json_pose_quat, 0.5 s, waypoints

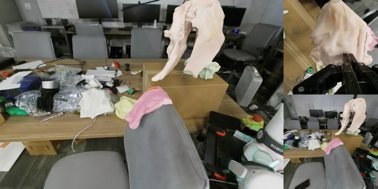R 398 -60 679, -1 0 -100, 6 100 0, 6. Camera 303 507 665, 37 -73 -58, -88 -47 3
{"arm": {"position": [0.398, -0.060, 0.679], "rotation": [0.007, -0.030, -1.000, 0.000], "gripper": 0.006}}

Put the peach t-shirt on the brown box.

{"arm": {"position": [0.452, -0.267, 0.651], "rotation": [0.000, -0.323, -0.946, -0.001], "gripper": 0.000}}
